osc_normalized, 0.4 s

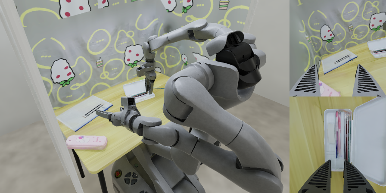R 570 -184 40, -1 1 -100, 98 -19 -1, 39. L 370 254 204, 94 -2 -34, -12 -95 -28, 119. Camera -276 568 765, 63 -53 -56, -64 -77 0

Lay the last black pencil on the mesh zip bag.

[0.006, 0.002, -0.088, -0.009, 0.000, -0.003, 0.35, 0.000, 0.000, 0.000, 0.000, 0.000, 0.000, -0.99]
